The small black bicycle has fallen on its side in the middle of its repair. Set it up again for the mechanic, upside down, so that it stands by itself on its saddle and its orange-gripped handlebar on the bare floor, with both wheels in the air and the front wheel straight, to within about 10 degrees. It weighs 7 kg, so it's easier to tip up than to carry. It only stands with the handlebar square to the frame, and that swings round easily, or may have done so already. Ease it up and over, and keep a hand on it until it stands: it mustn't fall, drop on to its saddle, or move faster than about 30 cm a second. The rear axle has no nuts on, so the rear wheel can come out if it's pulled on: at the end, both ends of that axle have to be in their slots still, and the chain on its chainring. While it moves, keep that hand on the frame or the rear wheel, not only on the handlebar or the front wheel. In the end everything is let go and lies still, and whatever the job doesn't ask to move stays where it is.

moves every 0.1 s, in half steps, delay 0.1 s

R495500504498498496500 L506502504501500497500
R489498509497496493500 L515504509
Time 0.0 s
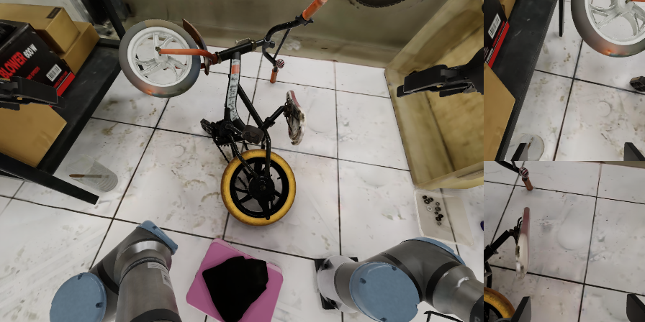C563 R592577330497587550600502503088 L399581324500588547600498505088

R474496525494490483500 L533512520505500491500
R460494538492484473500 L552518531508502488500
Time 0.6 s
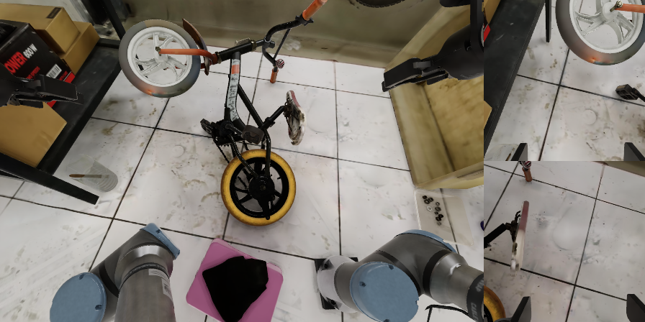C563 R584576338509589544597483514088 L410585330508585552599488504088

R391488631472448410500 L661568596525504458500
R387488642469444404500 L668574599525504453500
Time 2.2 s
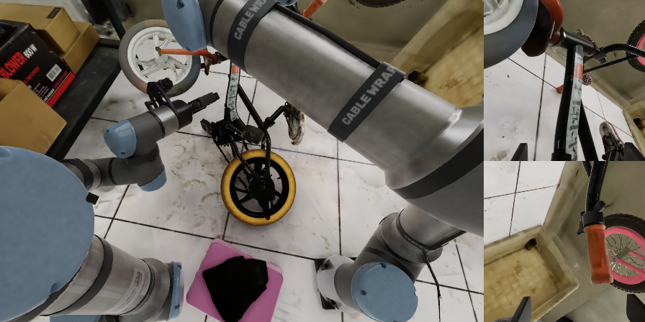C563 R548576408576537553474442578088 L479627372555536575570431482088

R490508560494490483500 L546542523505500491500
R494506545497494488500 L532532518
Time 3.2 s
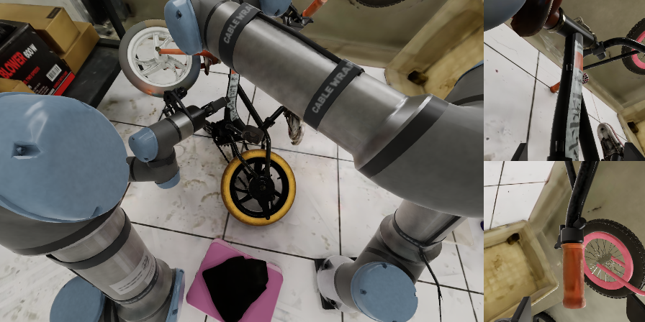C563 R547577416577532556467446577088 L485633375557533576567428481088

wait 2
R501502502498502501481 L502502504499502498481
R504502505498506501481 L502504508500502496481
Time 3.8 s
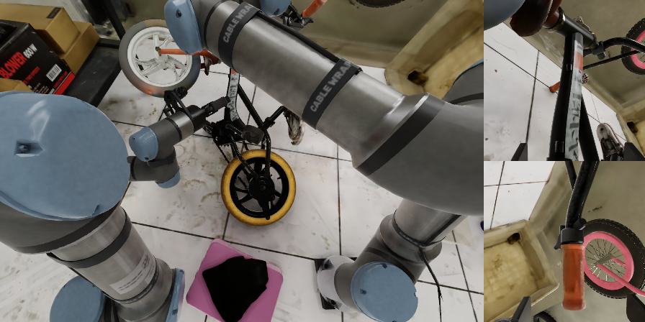C563 R547578417577533554468446578076 L485633375557532575566428480082

R530516528496526502493 L516516543502508479488
R537520533496532502500 L522520554502510475500
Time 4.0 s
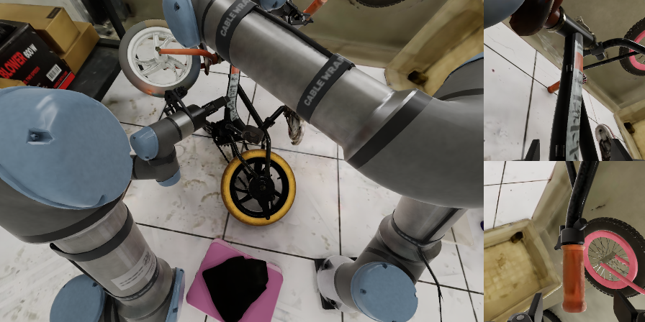C563 R549578418579533551471447579069 L486634377559530575564426479069

R544522533496534502500 L528522557503512472500
R547522531496536502500 L534524559502512471500
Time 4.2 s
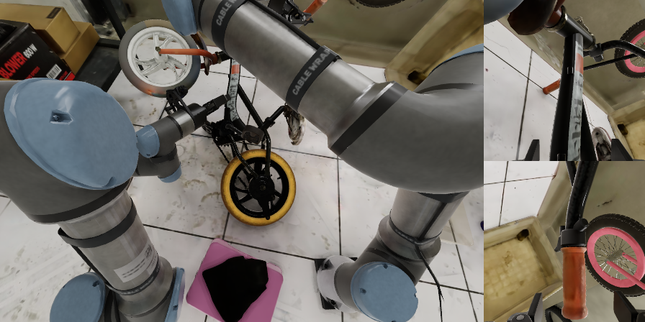C563 R551580420583534545477447582069 L487635381562526574559422478069

R547520527496532502500 L536522554503512472500
R545520521496528502500 L535520548502512475500
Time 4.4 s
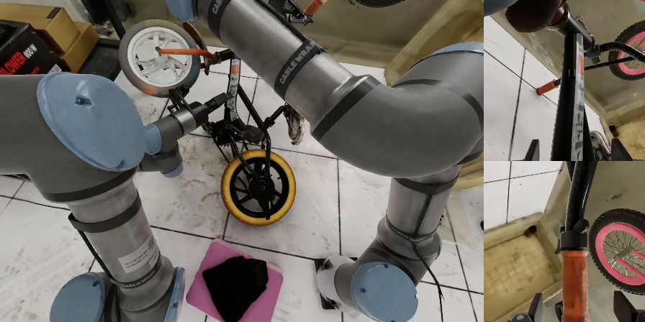C563 R554581422586534539483448584069 L489636385566522572554419476069

R538516516498522501500 L533516538502510479500
R532514512498516501500 L529514529501508484500
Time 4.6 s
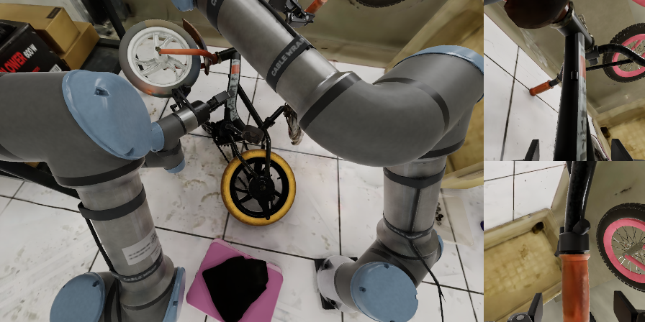C563 R556582424588535534488448585069 L491637388568518571549417474069

R523510507498510501460 L521510521501506488460
R518506505500506500460 L516506515501504493460
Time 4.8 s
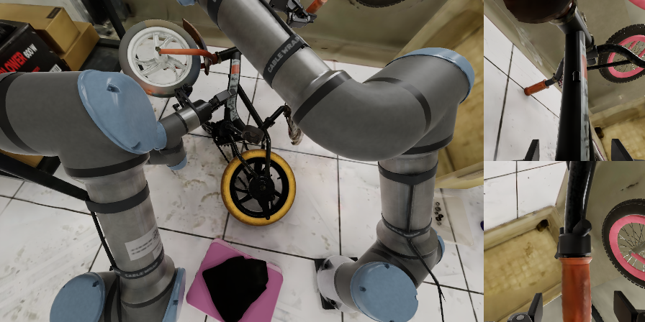C563 R558583424589535531491449585069 L493638389570516570546415473069

R510504502500504500460 L510504508500502496460
R505502502 L506502504
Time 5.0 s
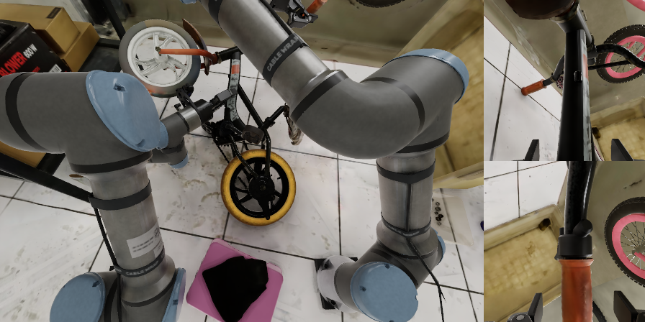C563 R559583425589535530492449585056 L494638390571514569544415473062

R503500501500502500460 L503502503499500498460
R502500499500500500460 L503500501500500500460
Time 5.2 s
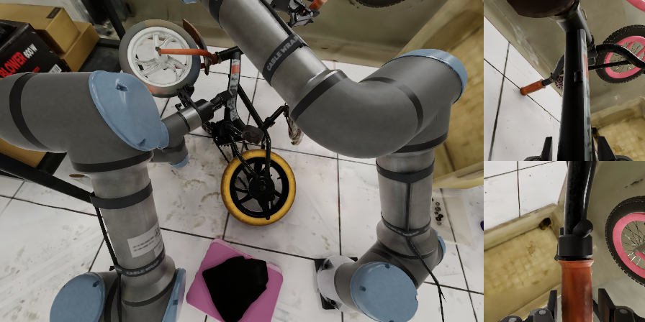C563 R559583425589535529492449585033 L494639390571514569544414473032

R500500500500500500468 L502500499500500500468
R500500500500500500468 L502500499500500500468
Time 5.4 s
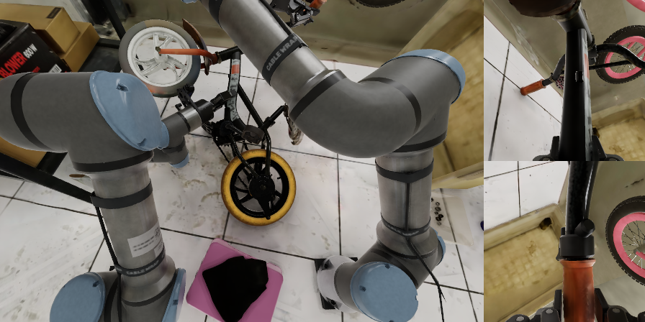C563 R559583425589535529492449586033 L494639390571514569544414473033

R500500500500500500468 L502500499500500500468
R502500499
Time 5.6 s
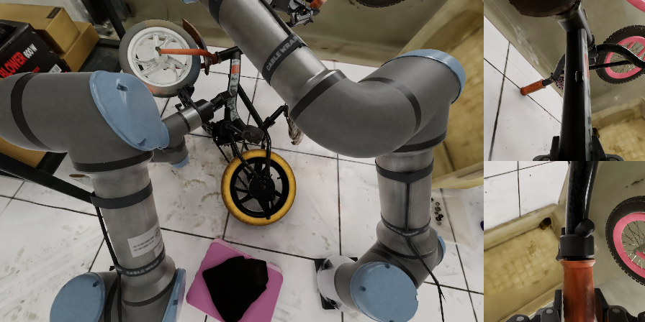C563 R559583425589535529492449585033 L494639390571514569544414473033

L502498499
R508502498 L504496498
R512502497499500503490 L506496499501502502490
R518504496500500504490 L508494498502502504490
R524504495501500506490 L512492497501502506490
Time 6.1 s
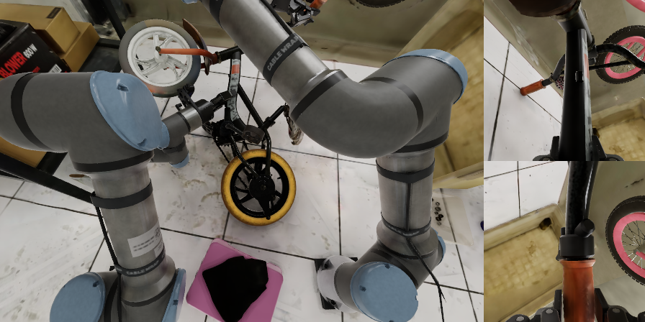C563 R560584425589535529492448585033 L494638390571514569544415473032

R531508495502500508490 L514490498502500508490
R537508494501500511490 L516488497502500510490
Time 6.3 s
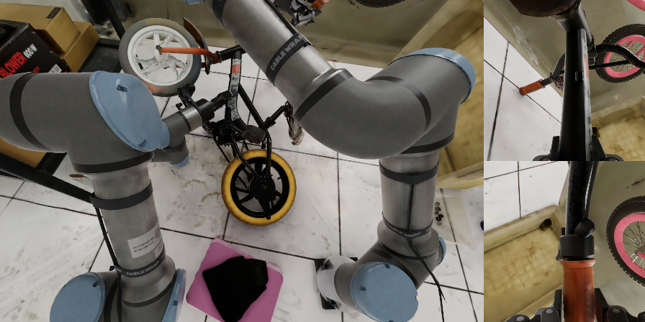C563 R561584425588537529493448585033 L495638390571515569545415472032

R541510492501500513490 L518486496501500511490
R544512491501500513490 L518486496501500511490
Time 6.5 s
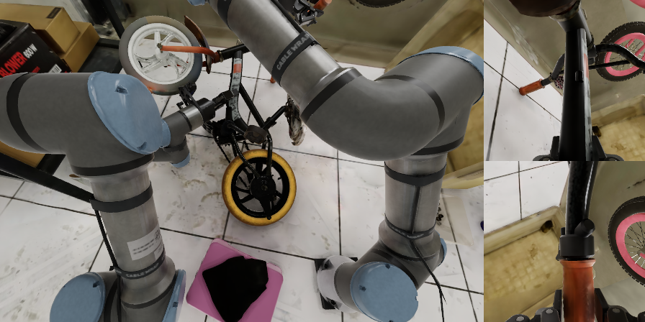C563 R564584424587538530494448585033 L496637390570516569547416472032

R546514490501500513490 L520486495501500513490
R546514490501500513490 L520486495501500513490
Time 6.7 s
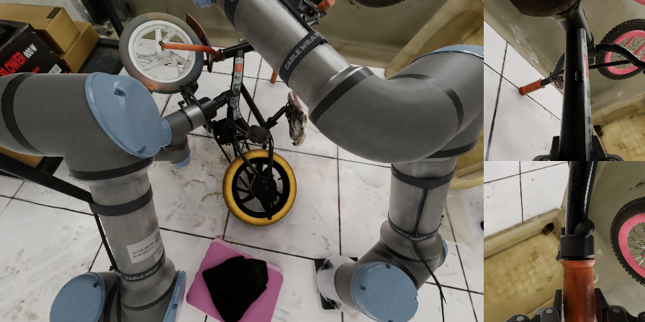C563 R566585424586541530495447585033 L497636390570517569549417471032

R546514490501500513490 L520486495501500513490
R546516490501500513490 L520486495501500513490
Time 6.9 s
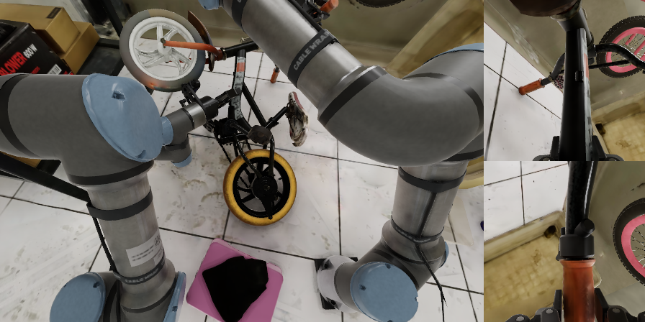C563 R569586423585543530497447585033 L499635390570519569551419471032

R546516490501500513490 L520486495501500513490
R546516490501502513490 L520486495501498513490
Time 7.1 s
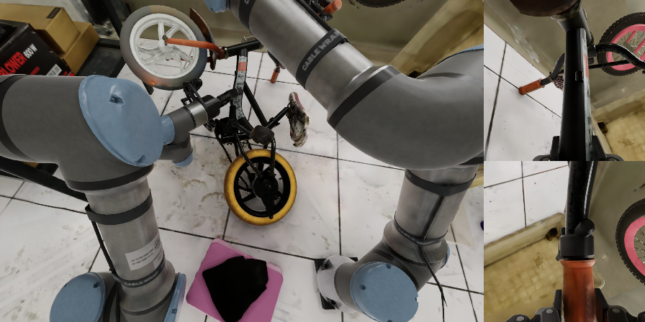C563 R571587423584545530498446584033 L500635389569520569553420471032

R546518490501502513490 L522486494501498513490
R546518490501502513490 L523488494501500513490
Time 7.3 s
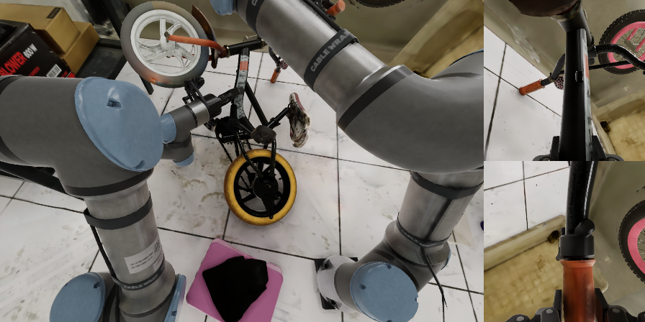C563 R574588422583547530500446584033 L501634389568522570555422470032

R547518492501500513490 L523488494501500513490
R547518492501500513490 L525488493501500513490
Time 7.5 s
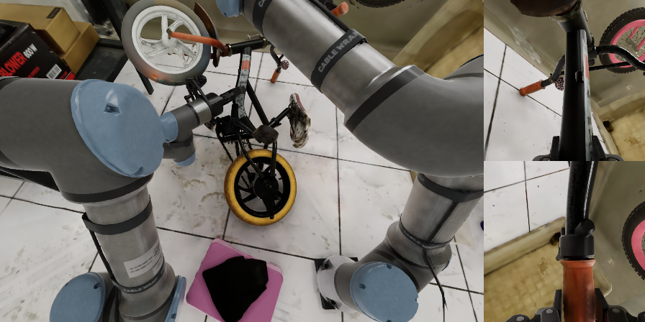C563 R576589422582549530502446584033 L502633389568523570557423470032

R548520494501500513490 L525488493500500513490
R550520495502500514490 L528486494500500513490
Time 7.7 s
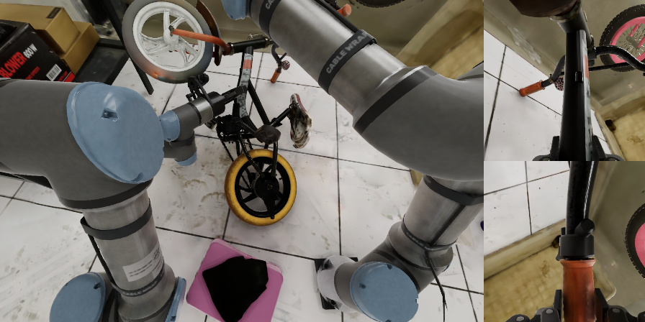C563 R579590421580551531503445584033 L504632389567524570559425470032

R553524496500500515490 L530486493499502516490
R555524495500500515490 L532484492499502516490
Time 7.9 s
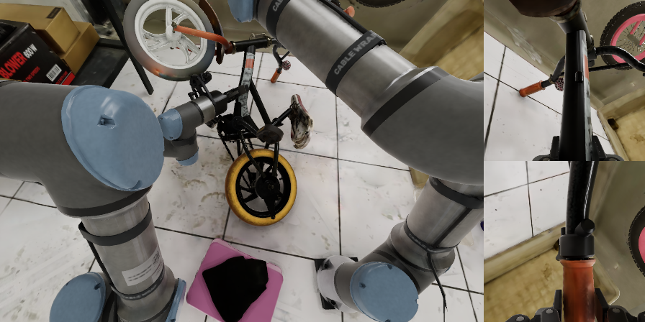C563 R582591421579553531505445583033 L505631389566526570561427470032

R559528495501500517490 L534484493499502516490
R561530494501500517490 L536484492499500518490
